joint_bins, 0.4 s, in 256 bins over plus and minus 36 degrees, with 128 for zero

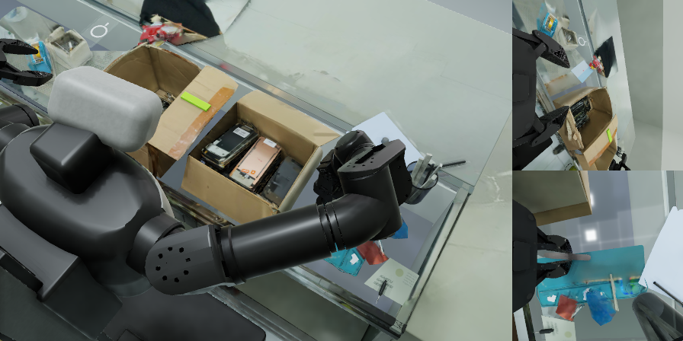R joints -116 -44 149 -94 -158 31 -37, 412 -315 15, 0 -7 -100, -12 -99 7, 16. L joints 25 27 71 -152 -4 77 -95, 269 443 275, 73 -32 -60, -39 -92 1, 92. Camera -163 -460 1216, 42 27 -87, 54 -84 0

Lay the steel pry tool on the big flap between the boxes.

108 121 128 119 118 139 115 0 128 128 128 128 128 128 128 255
